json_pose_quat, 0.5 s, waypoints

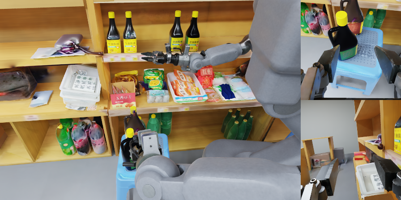R 539 -274 409, 97 17 15, 17 -99 0, 55. L 474 249 306, 23 -77 -59, -96 -29 0, 51. Camera 397 704 870, 8 -79 -61, -99 -10 -1
{"right": {"position": [0.539, -0.274, 0.409], "rotation": [0.066, -0.649, -0.054, -0.756], "gripper": 0.055}, "left": {"position": [0.474, 0.249, 0.306], "rotation": [0.270, 0.716, -0.532, 0.363], "gripper": 0.051}}

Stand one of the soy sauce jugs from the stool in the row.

{"right": {"position": [0.519, -0.115, 0.271], "rotation": [0.205, -0.665, -0.198, -0.690], "gripper": 0.057}, "left": {"rotation": [0.270, 0.716, -0.532, 0.362], "gripper": 0.052}}
